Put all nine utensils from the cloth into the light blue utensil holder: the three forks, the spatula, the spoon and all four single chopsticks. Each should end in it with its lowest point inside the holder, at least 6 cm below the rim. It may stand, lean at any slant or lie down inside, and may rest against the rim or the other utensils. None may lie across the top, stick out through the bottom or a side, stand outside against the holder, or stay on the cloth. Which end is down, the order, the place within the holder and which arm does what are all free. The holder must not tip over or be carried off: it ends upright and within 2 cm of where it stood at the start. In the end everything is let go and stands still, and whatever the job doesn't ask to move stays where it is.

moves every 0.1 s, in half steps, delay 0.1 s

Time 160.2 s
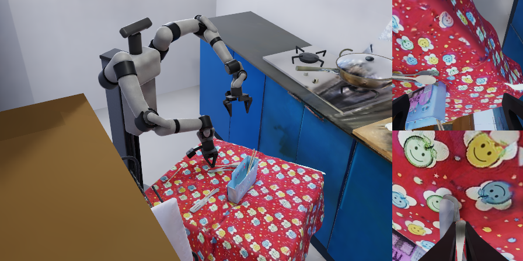C535 R521815630521595478482526595009e450728599 L555778687514593466593499537089e503683753

R498468486
R500482488
R502490486
R500494488
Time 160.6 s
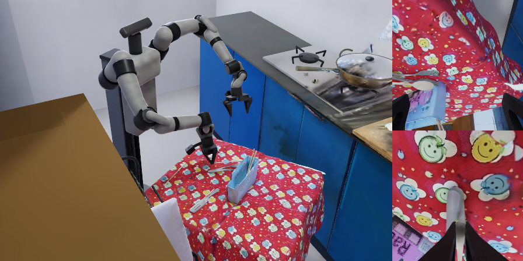C535 R520811630521595478482526595009e450725597 L555778687514593466593499537089e503683753

R502494488
R502494488
R502494488
R501496492
R501496496
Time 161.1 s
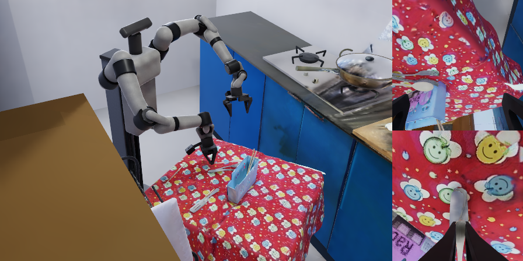C535 R520810628521595477482527595009e450725597 L555778687514593466593499537089e503683753

hold
hold
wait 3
R497494508506508501492
R492488517510516503492
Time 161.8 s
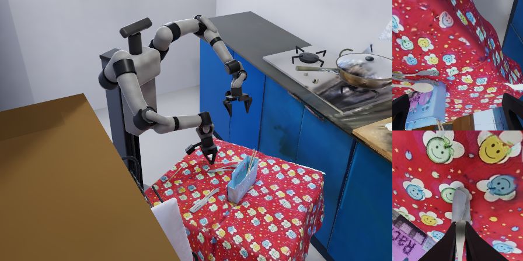C535 R520810628520595477483527595009e449725596 L555778687514593466593499537089e503683753

R490478527516528504492
R489470533519536507492
R493460537523544507492
R493454539525548509492
